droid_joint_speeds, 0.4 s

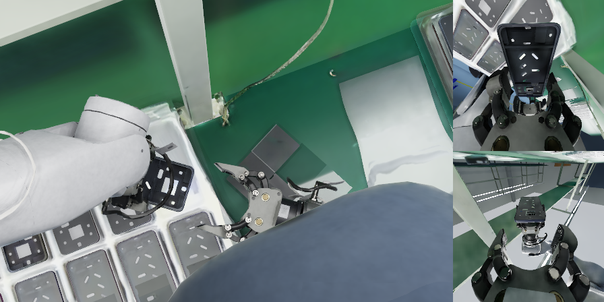R joints -113 -85 77 -102 72 34 24, 288 16 169, 62 79 0, -79 62 0, 95. L joints -27 -72 46 -102 -145 37 29, 356 103 175, 0 0 -100, 78 -62 0, 71. Camera 188 24 1068, 17 -7 -98, -38 -93 0

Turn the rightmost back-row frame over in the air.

[0.15, -0.11, -0.07, 0.11, -0.04, -0.03, -0.09, 0.20, -0.05, -0.05, 0.07, 0.00, -0.01, -0.04, -0.07, 0.75]
